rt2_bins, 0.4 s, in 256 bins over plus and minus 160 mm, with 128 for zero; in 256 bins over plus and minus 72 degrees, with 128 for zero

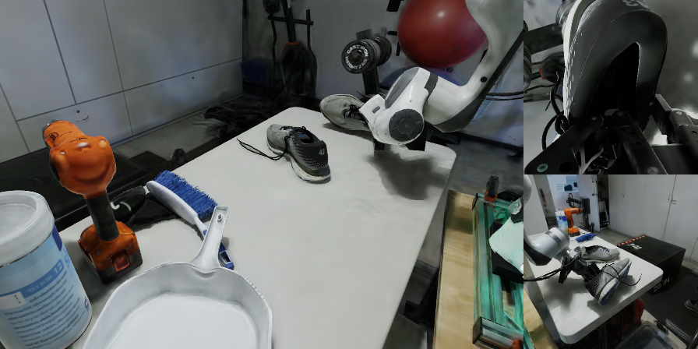R 418 -239 43, 28 -86 -42, -17 39 -91, 30. Camera 291 750 451, 40 -74 -54, -87 -50 3

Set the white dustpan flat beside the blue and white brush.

0 118 159 141 131 127 125 168
